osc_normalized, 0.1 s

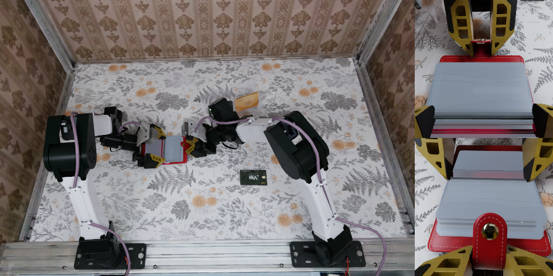R 344 88 16, -6 82 -56, 100 7 -1, 22. L 339 181 23, 3 -88 -47, -100 -4 1, 84. Camera -162 -1 947, 50 3 -86, 0 -100 -3

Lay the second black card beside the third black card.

[0.002, 0.002, 0.002, 0.002, -0.003, 0.000, 0.74, -0.001, 0.025, 0.004, 0.000, 0.000, 0.000, -0.60]
